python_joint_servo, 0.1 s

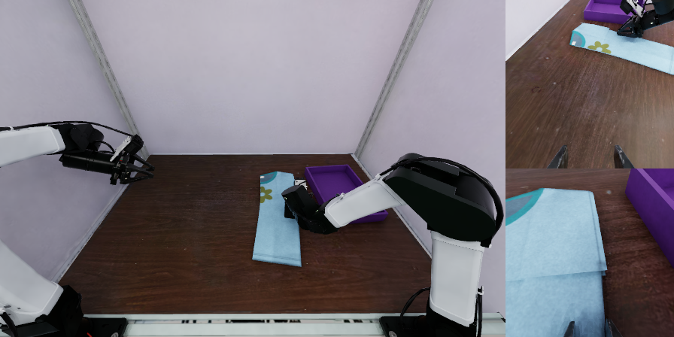R joints 45 115 52 18 38 33, 388 -165 21, 82 -5 -57, -7 -100 -2, 24. L joints 11 97 79 -60 60 76, 360 325 206, 27 -82 -50, -95 -31 1, 36. Camera -79 3 575, 78 0 -63, 0 -100 0
right.servo_j([0.781, 2.011, 0.909, 0.319, 0.659, 0.574])
right.gripper.move(0.024)
left.servo_j([0.199, 1.701, 1.373, -1.043, 1.040, 1.325])
left.gripper.move(0.036)

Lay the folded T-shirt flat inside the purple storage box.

right.servo_j([0.785, 2.016, 0.909, 0.286, 0.660, 0.580])
right.gripper.move(0.000)
